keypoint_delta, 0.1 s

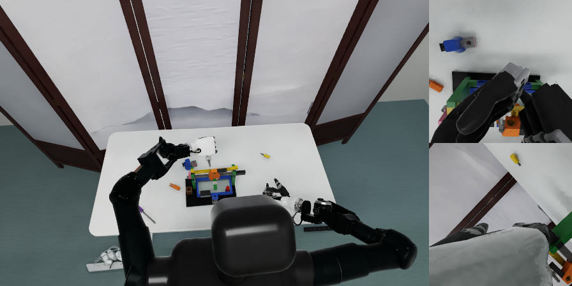R 244 1025 501, -8 16 98, -69 70 -17, 36, tips -18 136 187, -13 184 188, -25 143 149, -46 148 144, -68 151 138. L -41 999 641, 2 98 18, 99 -5 16, 15, tips 45 121 189, 45 178 194, 49 130 148, 69 134 140, 89 138 129. Camera 1182, -1 82 57, 100 1 0

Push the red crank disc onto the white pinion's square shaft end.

R500500500503496501496503500t500500500i500499500 L509512507488500498517499504i500500500m500500500
